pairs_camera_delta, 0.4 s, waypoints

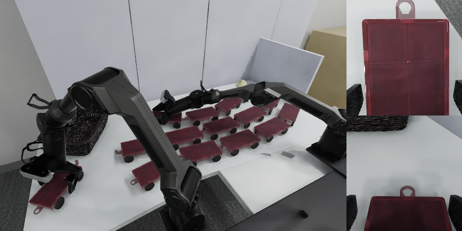R -95 1 896, -90 33 30, 7 -57 82, 94. L -372 223 602, -16 93 34, -97 -21 12, 94. Camera 569, 0 -81 -58

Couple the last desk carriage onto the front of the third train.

R: position x=+1 y=+4 z=+8 rotation rx=+0.3 ry=+0.8 rz=+0.1 grip=+1 | L: position x=+1 y=+3 z=+4 rotation rx=-0.4 ry=+0.9 rz=-0.2 grip=-1
